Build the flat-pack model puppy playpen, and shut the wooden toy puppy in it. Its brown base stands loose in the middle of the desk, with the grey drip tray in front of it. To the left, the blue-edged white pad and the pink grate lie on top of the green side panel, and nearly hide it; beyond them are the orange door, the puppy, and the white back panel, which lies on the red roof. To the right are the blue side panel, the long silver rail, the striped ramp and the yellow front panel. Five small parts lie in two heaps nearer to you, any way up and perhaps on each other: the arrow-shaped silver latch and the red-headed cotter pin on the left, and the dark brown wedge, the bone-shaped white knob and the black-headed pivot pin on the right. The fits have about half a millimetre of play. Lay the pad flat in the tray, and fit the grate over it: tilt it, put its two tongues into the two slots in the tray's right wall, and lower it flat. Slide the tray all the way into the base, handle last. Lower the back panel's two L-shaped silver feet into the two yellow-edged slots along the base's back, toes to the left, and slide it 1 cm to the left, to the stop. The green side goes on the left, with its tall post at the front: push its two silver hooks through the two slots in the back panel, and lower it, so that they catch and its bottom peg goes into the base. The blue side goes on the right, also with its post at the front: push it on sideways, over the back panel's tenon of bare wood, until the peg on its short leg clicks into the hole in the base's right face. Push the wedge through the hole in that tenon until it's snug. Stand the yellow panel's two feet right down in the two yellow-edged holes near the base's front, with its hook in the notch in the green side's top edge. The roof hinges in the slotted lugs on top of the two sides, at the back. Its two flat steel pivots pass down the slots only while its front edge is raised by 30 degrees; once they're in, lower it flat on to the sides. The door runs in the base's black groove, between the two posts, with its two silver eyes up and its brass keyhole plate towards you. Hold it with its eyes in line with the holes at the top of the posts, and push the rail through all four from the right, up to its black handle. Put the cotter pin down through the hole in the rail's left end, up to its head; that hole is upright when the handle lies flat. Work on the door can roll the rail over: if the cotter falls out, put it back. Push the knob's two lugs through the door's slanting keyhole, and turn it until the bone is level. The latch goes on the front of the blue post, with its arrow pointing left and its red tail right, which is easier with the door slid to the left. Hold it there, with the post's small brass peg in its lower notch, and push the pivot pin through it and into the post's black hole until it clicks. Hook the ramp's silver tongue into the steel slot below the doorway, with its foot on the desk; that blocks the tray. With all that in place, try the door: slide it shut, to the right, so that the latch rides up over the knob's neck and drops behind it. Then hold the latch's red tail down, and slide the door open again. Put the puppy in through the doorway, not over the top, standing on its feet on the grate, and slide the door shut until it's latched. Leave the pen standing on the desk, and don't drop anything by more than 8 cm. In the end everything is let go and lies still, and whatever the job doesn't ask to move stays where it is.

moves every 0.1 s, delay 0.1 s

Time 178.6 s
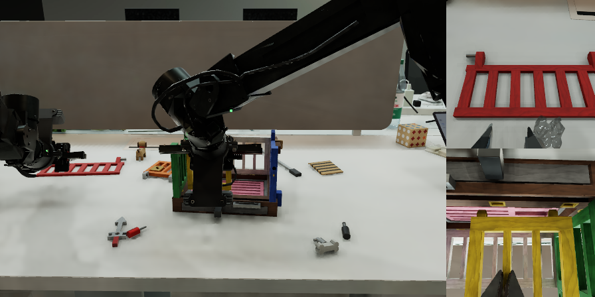C519 R491566412505564576400500506006 L406578445494551586600502506025

R502497502
R502497502
R502497502
R502498502
R502498502
R501499501
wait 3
R499500500501501500495
R496501499501502500495
R494502498
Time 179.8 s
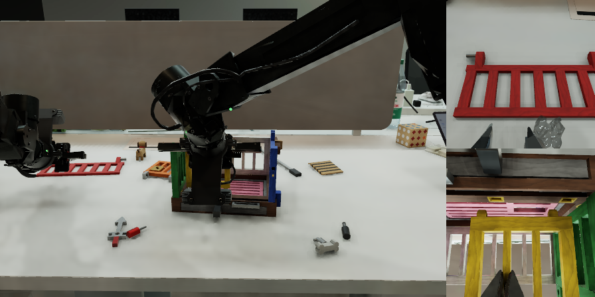C519 R489564412503563578400498506006 L406578445494551586600502506025

R501510496498504496495
R503514496497504496495
R501514495497503496495
R501514495497502496495
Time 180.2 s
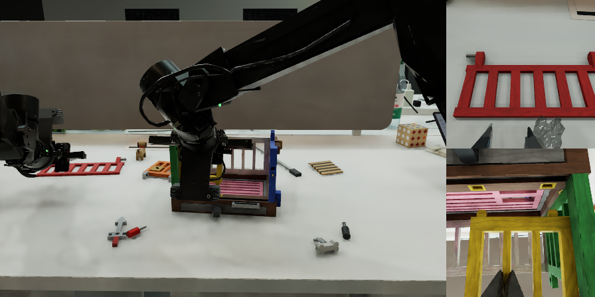C519 R487562412505561579400496509006 L406578445494551586600502506025

R502514496497501497495
R502514497497500497495
R502514497497500497495
R502513497497499497495
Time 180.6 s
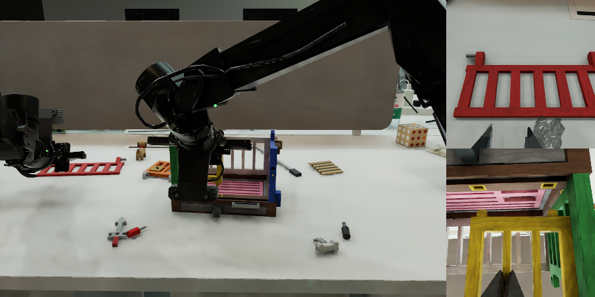C519 R487562412507561579401497511006 L406578445494551586600502506025

R502513497497499497495
R502511497497499498495
R502508497497500498495
R502505498
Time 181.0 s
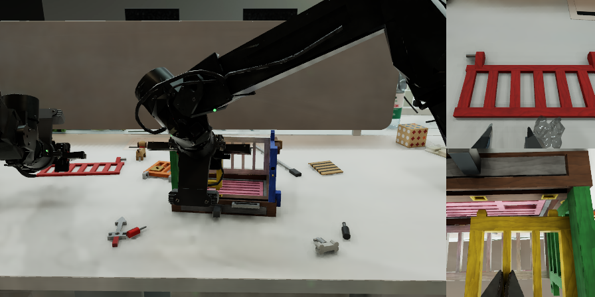C519 R487565411507562578401498511006 L406578445494551586600502506025

R502502499
R502501499
R502500499
hold
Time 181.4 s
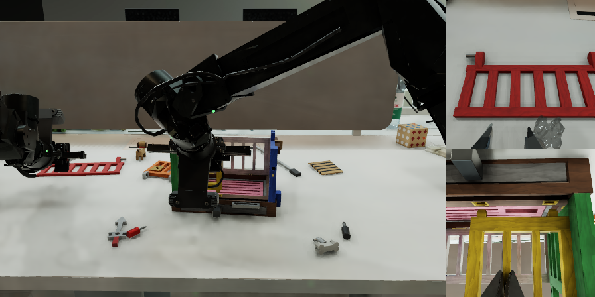C519 R487565411508563577401499511006 L406578445494551586600502506025

hold
hold
R501501500
hold
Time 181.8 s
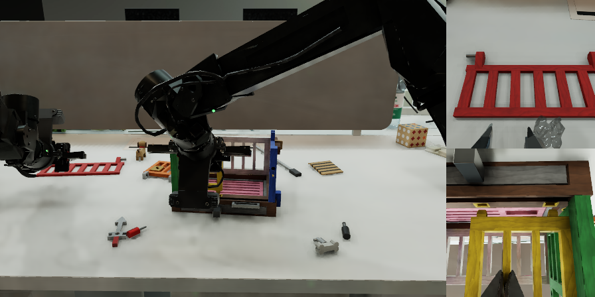C519 R487566411508563577401499511006 L406578445494551586600502506025

R501503500500499499495
R500505500
R501505501
R502503502
R502502501
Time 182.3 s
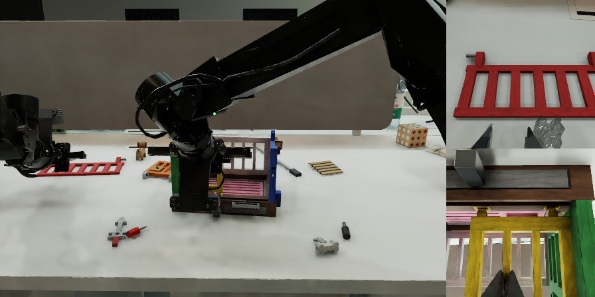C519 R487566411508563577401500510006 L406578445494551586600502506025

R502502500
R501501500
R500501499
R500501500
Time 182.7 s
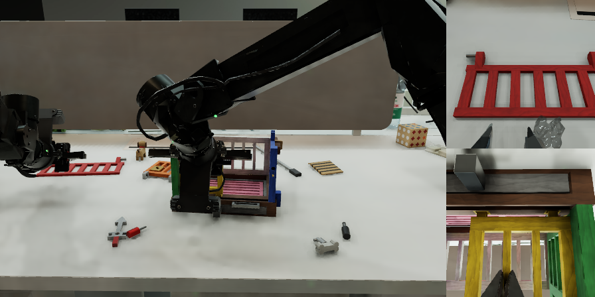C519 R487567411507563577400499510006 L406578445494551586600502506025

R500501501
R501502501
R502502500
R502503501
R502504501499500500495
R501505501
R502506501498500500495
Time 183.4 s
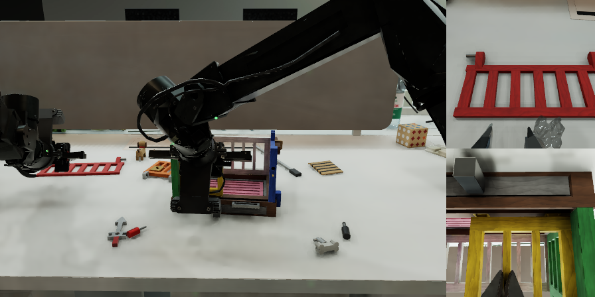C519 R487568411507564577400499510006 L406578445494551586600502506025

R501505501
R502504501
R503503501
R503503501
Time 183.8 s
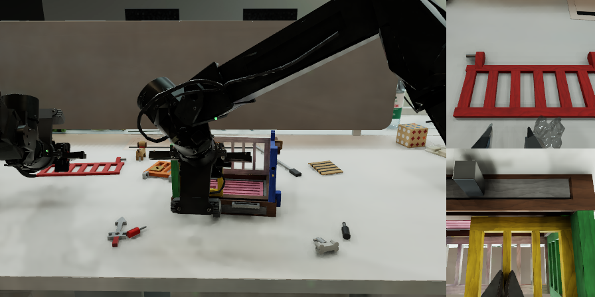C519 R487569411507564577400499510006 L406578445494551586600502506025

R502503501
R503503501
R502503501
R502503501
R502502501
R501502500
R501502500
R501502500
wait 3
R500502500500500499514 L501508513
R500502500500500499512 L502516526501500499500
R499493491500500499509 L501521528
R497474484503501501500 L500519525
R505458483503504506500 L499512522
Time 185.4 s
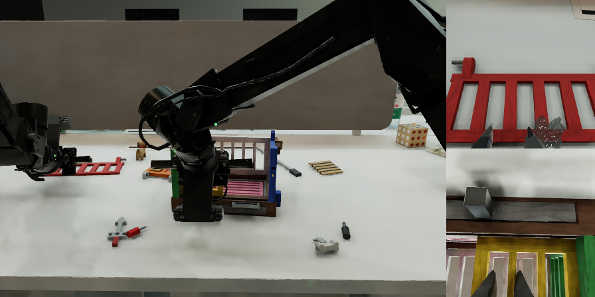C519 R488573410508567574400502509017 L406583453495551586600501505025

R516450487503507510500 L498511518
R529447502502514517500 L498509512
R536448513502518523500 L499508508
R537453522501521528500 L499505504
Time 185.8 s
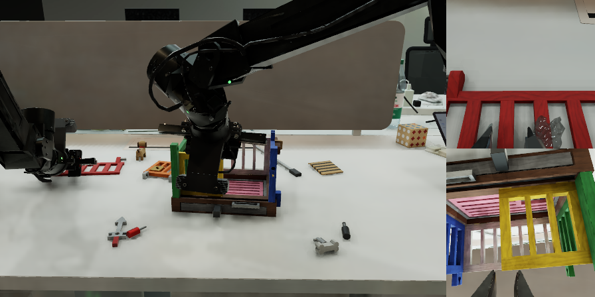C519 R494556406506568573403488519017 L406586460495550587600501505025

R534454526501523531500 L499504501
R529461528501524532500 L499504500
R526466529501524533500 L500504500
R523471530501524533500 L500504499499499500475
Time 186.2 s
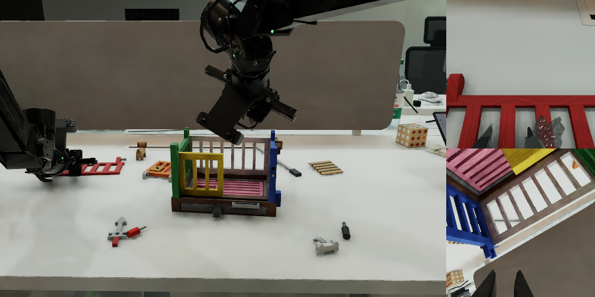C519 R506543417503571570419461544017 L406587461495550587600501505025

R521474532501524533500 L500503499499499500475
R518481533500524532500 L500503499499500500487
R516486534499524532500 L500503499499500500489
R515488535500524533500 L501503499499500500489
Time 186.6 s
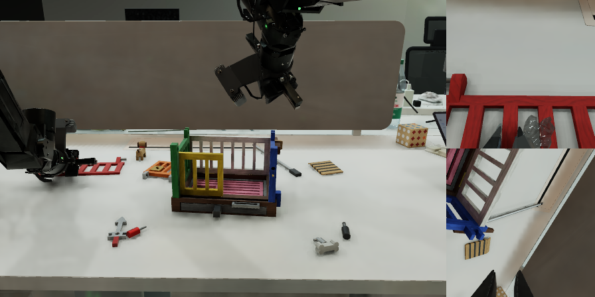C519 R516534432495573568462436567017 L405587461494550587600501506012

R514490535500524533500 L500503499499500500489
R512493537500524534500 L500502499
R510495538500524534500 L500502499
R509499539500524534505 L500503499
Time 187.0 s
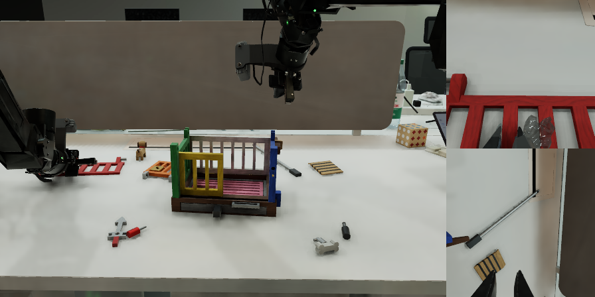C519 R524534446488573567510434574017 L405587461494550587600501506012

R508501540501524534505 L500502499
R507506542501523534500 L500502499
R506510543501523534500 L500502499
R504518543501523534500 L500502499
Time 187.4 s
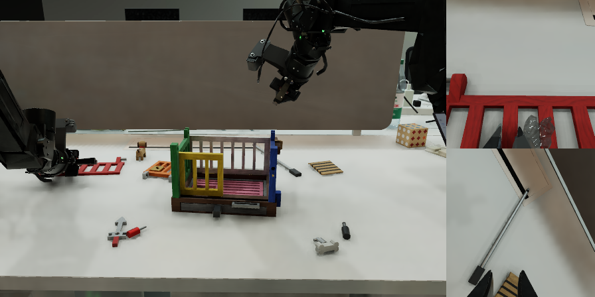C519 R530541461481571568556451567021 L405587461494550587600501506012

R502524543501522534500 L500502499
R499529540501519531500 L500502499
R498532536502517528500 L500502499
R496535531503514524500
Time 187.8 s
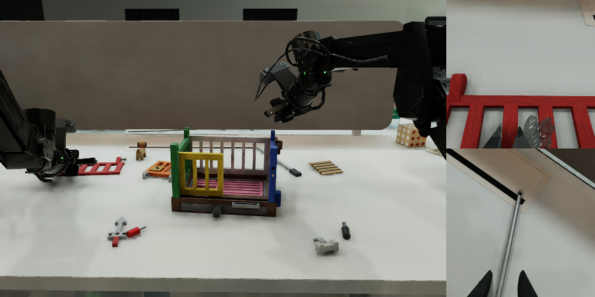C519 R533558474474567570585481550021 L405587461494550587600501506012

R494537528504512520500
R495517518504507512500
R497496510505503506500
R497479508506501503500
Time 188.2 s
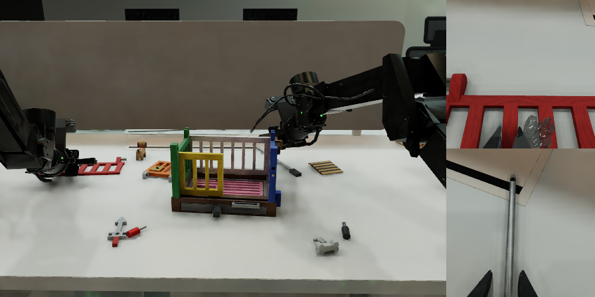C519 R533576480471564571592499538021 L405587461494550587600501506012

R498479507506501502500
R498480506505501501500
R498484505505500501500
R498485504504500501500
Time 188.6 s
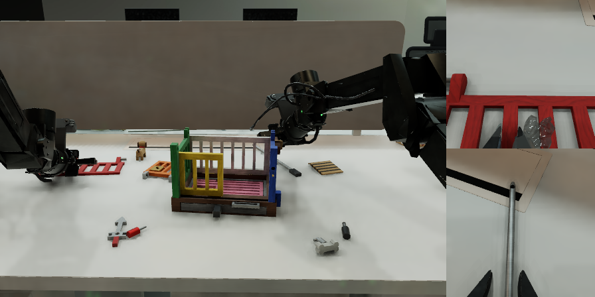C519 R532574481471562572593500538021 L405587461494550587600501507012

R499489502503500501500
R499493501
R499496501
hold
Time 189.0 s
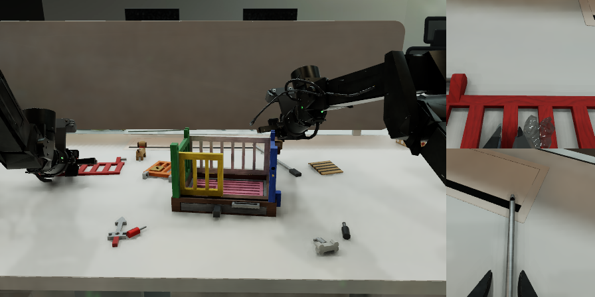C519 R532571482470560574593499538021 L405587461494550587600501507012

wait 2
L501487499
L503474497
L515459490498501498490
L527445488499502497490
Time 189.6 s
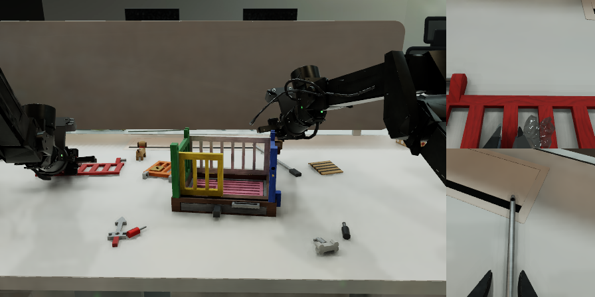C519 R532571482470560574593499538021 L406586458494555583600501507012

L538435490500503496490
L540435490500503496490
L542441489498503497490
L543444489498503497490
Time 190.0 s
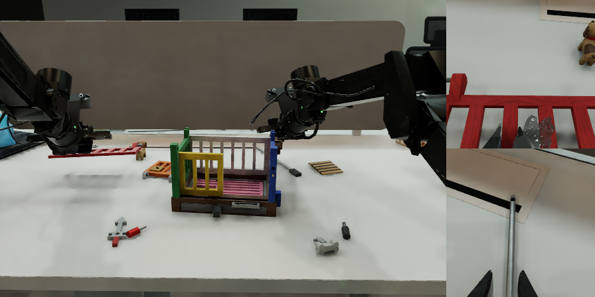C519 R532571482470560574593499538021 L421571451500565576600497503012

L539450492499503497490
L534456494500502498490
L531459496500501498490
L518466501503500498490
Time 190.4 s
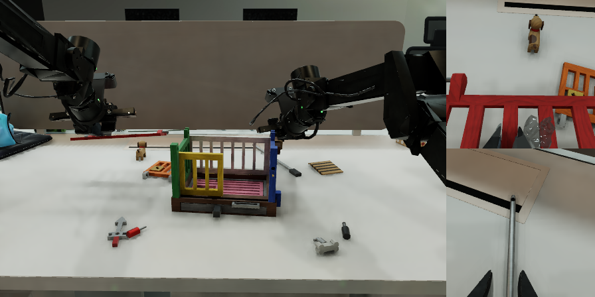C519 R532571482470560574593499538021 L435561446505572569600495498012

L520466501504501498490
L526465499503501499490
L534461497503502499490
L525469501504501498490
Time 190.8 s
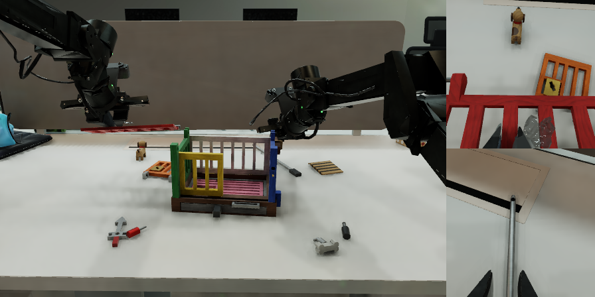C519 R532571482470560574593499538021 L444555442505577563600496497012

L522473500503501499490
L525472500502500499490
L535469497502501499490
L527474500504501498490
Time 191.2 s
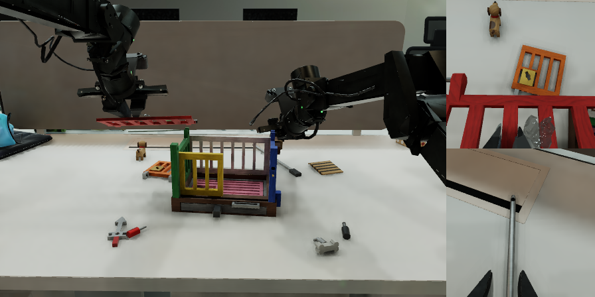C519 R532571482470560574593499538021 L452551439505580559600497496012

L523477499504500499490
L526477499503500500490
L536474496503501499490
L527478499504501498490
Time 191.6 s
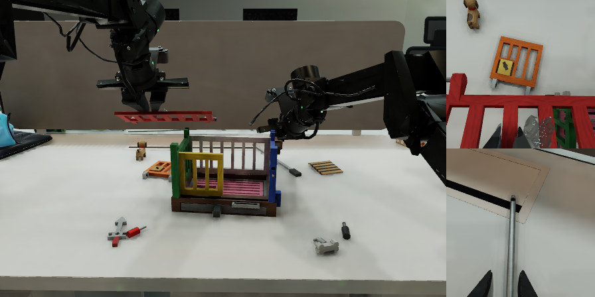C519 R532571482470560574593499538022 L464547434505584554600498492012

L524480499504500498490
L527479498504500499490
L537477494504501499490
L528480497504501498490
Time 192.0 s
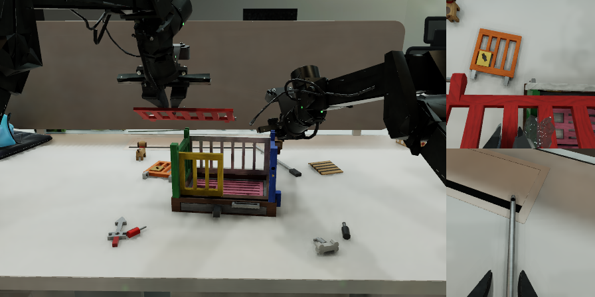C519 R532571482470560574593499538022 L475545430505586551599500490012

L524483497504499498490
L524483498505498498490
L529483496505500498490
L524484499505500497490
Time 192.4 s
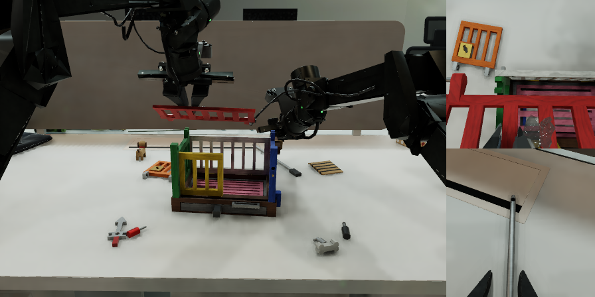C519 R532571482470560574593499538022 L482544427503587549599502489012

L517485502505499497490
L513486503506498497490
L514486502506499497490
L515486503506500496490
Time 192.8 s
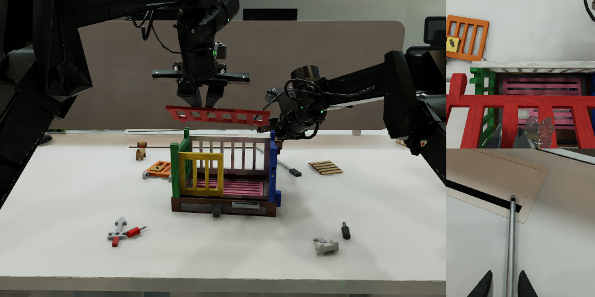C519 R532571482470560574593499538022 L490544423502588547599504488012

L510489506506499496490
L506491509506499496490
L505492510506499495490
L506487510507499494490
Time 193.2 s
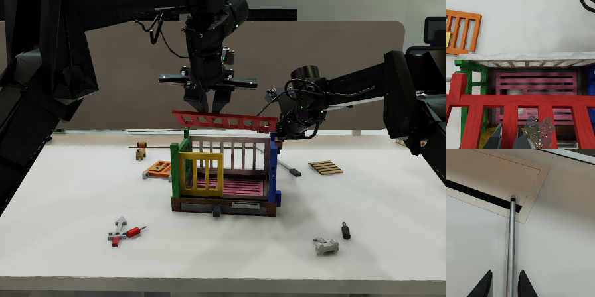C519 R532571482470560574593499538022 L492546422502589546599505487012

L505485511506499494490
L505485512505499494490
L505486511505499495490
L505489508504499496490
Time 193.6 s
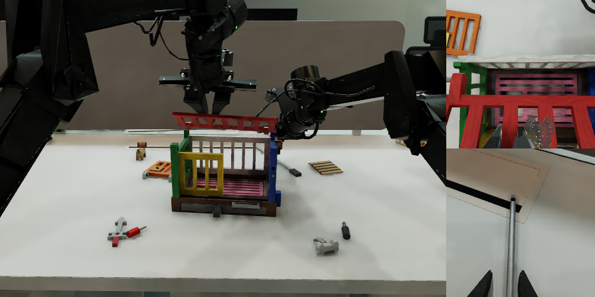C519 R532571482470560574593499538022 L492547423502589545599504487012

L505486508505499495490
L505486508506499495490
L506486508506499495490
L506486508506499495490
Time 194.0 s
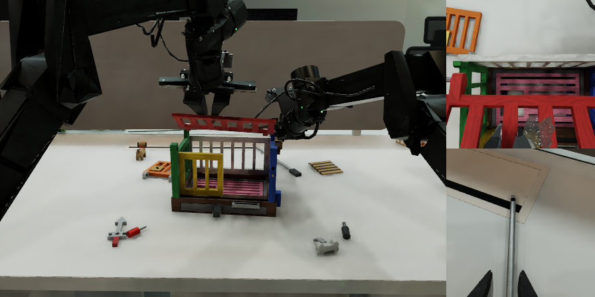C519 R532571482470560574593499538022 L492547423502589545599504488012

L505487508505499495490
L504488508505499496490
L503491506504500497490
L499498500
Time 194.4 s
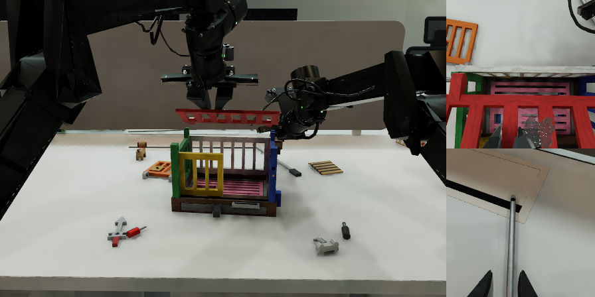C519 R532571482470560574593499538022 L493544425505587549599500489012

L499500499
hold
hold
L499503499
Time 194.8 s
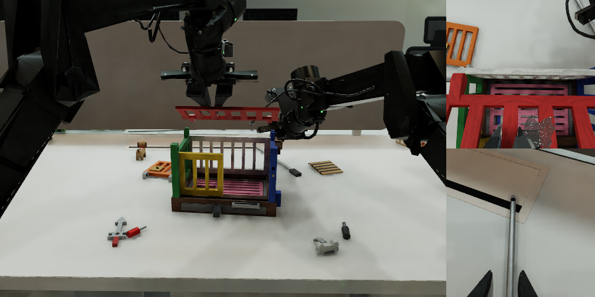C519 R532571482470560574593499538022 L493543425506587550599500489012

L499503499
L500503499
hold
hold
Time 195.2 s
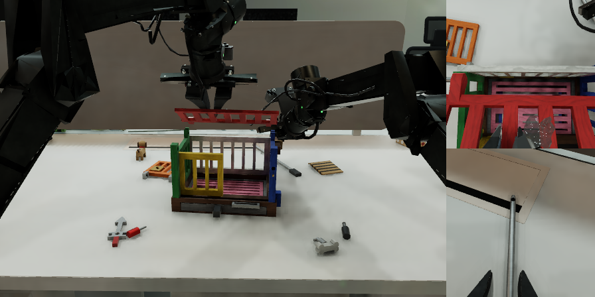C519 R532571482470560574593499538022 L493544425505587549599501488012

hold
hold
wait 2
L500501500
L499504500
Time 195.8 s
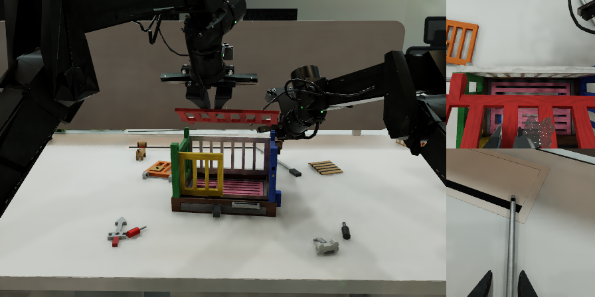C519 R532571482470560574593499538022 L493544425505587549599501488012

L499506501
L500506501
L500506501
L500506501501500500490
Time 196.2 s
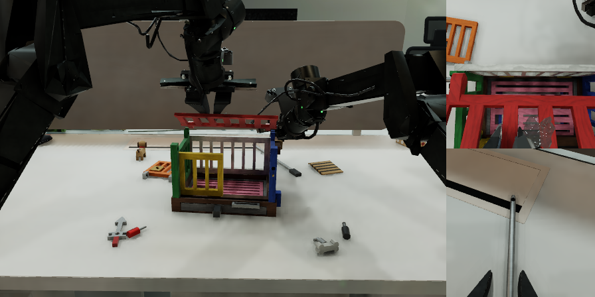C519 R532571482470560574593499538022 L493547425505587548599501488012

L500503501
hold
hold
hold
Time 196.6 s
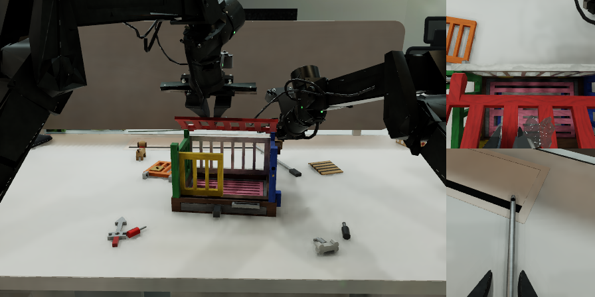C519 R532571482470560574593499538022 L493548425506587549599500488012

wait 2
L500501501
L499501501501499500490
L500501500
L502500499500498500490
L501500501
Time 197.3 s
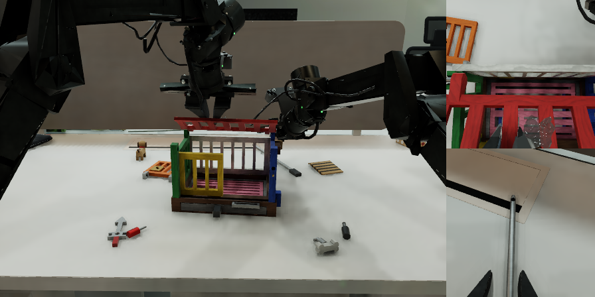C519 R532571482470560574593499538022 L492548425505587550599501488012

L499502502500500500490
L499507500
L500507499
L501502499
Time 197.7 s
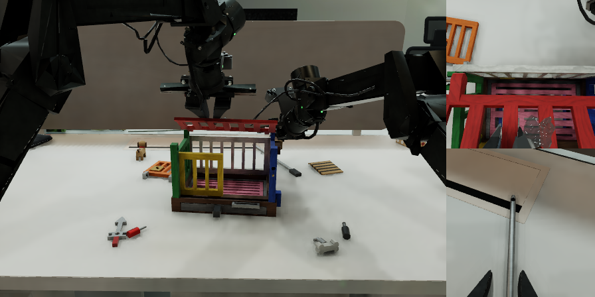C519 R532571482470560574593499538022 L492549425505587550599501489012

L502501498
L502502499
L501502500500498500490
L500502501500499500490
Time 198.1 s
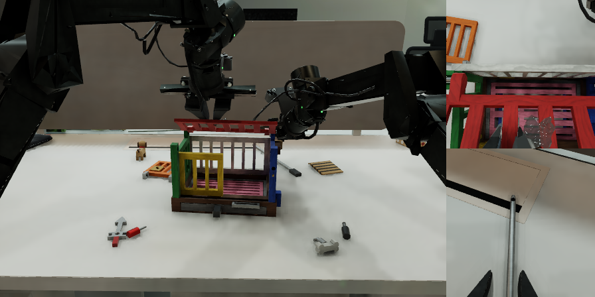C519 R532571482470560574593499538022 L492549425505587550599501489012

L499502501
L499505501
L500507501
L500507501
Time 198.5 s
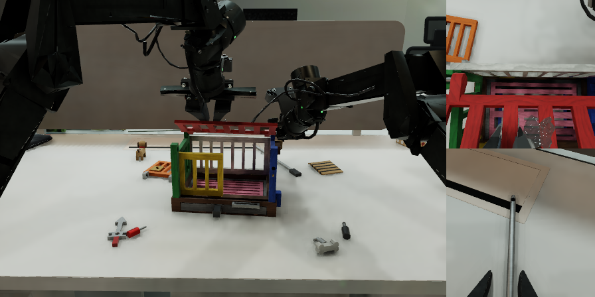C519 R532571482470560574593499538022 L492550425504587550599501489012

L500506501
L500503500
L500503500
L500503500
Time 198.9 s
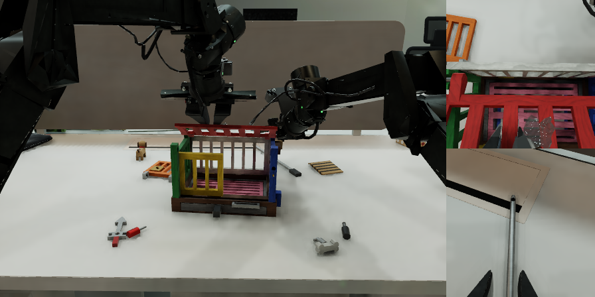C519 R532571482470560574593499538022 L493552425505586550599501489012

L500503500
L500502500
L500502500
L500502500
L500502500
L500502500
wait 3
L501503499504500499490
L502505498509501499490
L501506498512500499490
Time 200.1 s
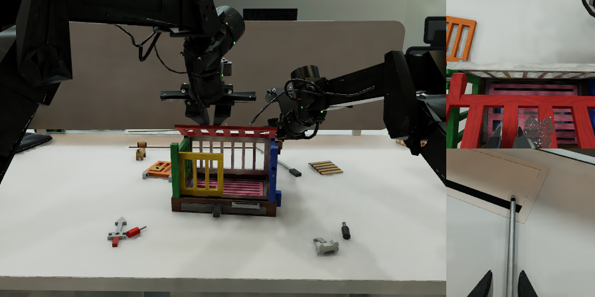C519 R532571482470560574593499538022 L493552425505584553599501489012

L501506499512500498490
L500506500512500498490
L501506500513500498490
L501506499513501499490
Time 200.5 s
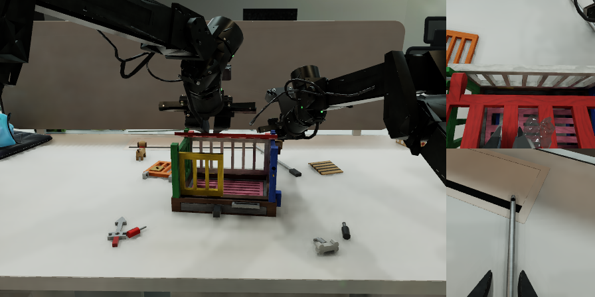C519 R532571482470560574593499538022 L493554424506574567599501489012

L501506499512501499490
L501506500512500499490
L501506500512500498490
L500506500513501499490
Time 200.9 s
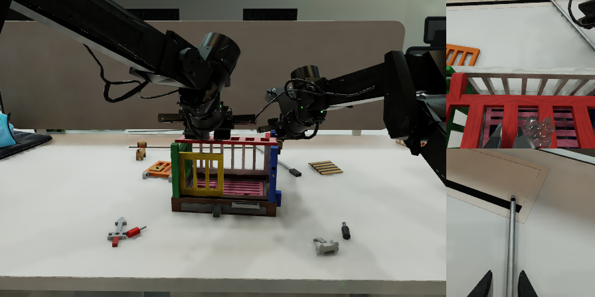C519 R532571482470560574593499538022 L493556424507564577599501490012

L500506500513501499490
L501504500507501499490
L501502500
hold
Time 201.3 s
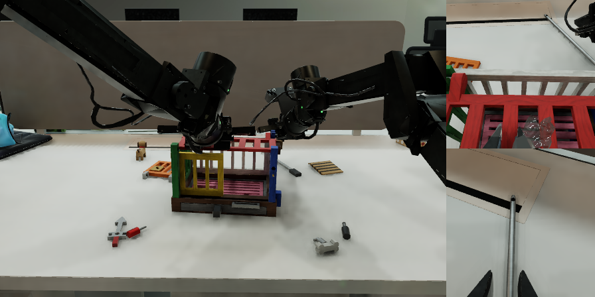C519 R532571482470560574593499538022 L493558424508551586599501490012

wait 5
L500501500500500500514
L500501500500500500511
L499491495500500500509
L498481489
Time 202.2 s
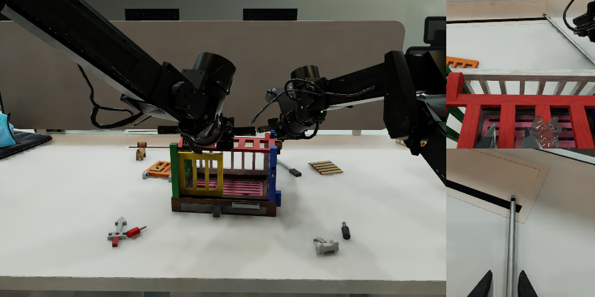C519 R532571482470560574593499538022 L493558424509552585599501489021

L486471499499499501500
L476463512500499501500
L468470521499500502500
L469479522498502502500
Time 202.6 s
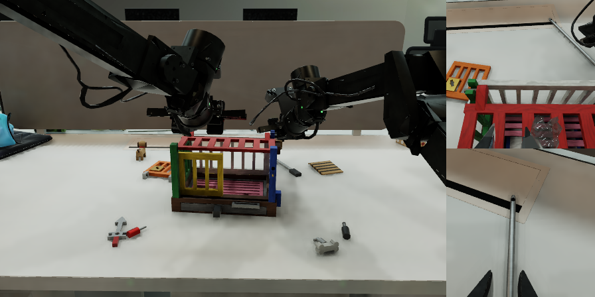C519 R532571482470560574593499538022 L487550425508554584599502489022

L474486520497503502500
L473490520497503502500
L472494520497503502500
L471498519496503502500
